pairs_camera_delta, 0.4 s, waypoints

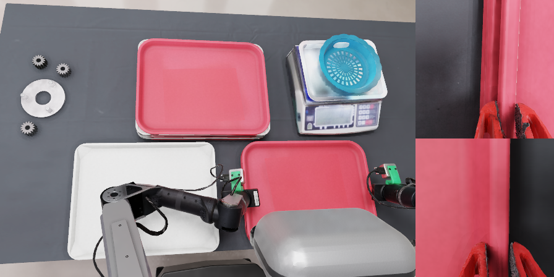R 554 173 1023, -13 0 99, 99 0 13, 11. L 120 175 969, 31 -7 95, 94 -14 -32, 9. Camera 1010, 13 -27 -95

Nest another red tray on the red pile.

R: position x=+2 y=+4 z=+6 rotation rx=-0.3 ry=+0.3 rz=+0.0 grip=-11 | L: position x=+1 y=+4 z=+5 rotation rx=-0.2 ry=+0.1 rz=+0.0 grip=-9
